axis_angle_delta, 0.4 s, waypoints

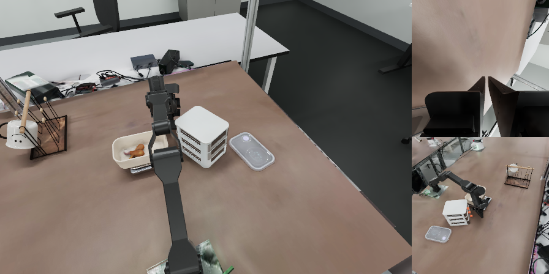R 626 -184 84, 53 -52 -67, 66 -25 71, 5. Camera -120 -1 736, 62 -26 -74, -39 -92 0

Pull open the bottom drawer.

position: 0.2 0.1 -0.7; rotation: 0.29 0.77 0.57 1.0; gripper: 0.5
